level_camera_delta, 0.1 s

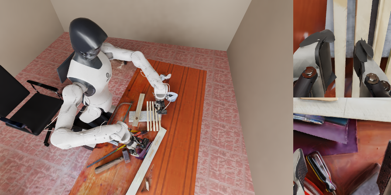R -49 1040 342, 49 85 -20, -38 0 -93, 78. L 112 1092 699, 1 98 -21, -100 0 -2, 20. Camera 1170, 0 79 62, 100 0 0

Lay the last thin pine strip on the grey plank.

R500500500500500500501 L485464538491499500499
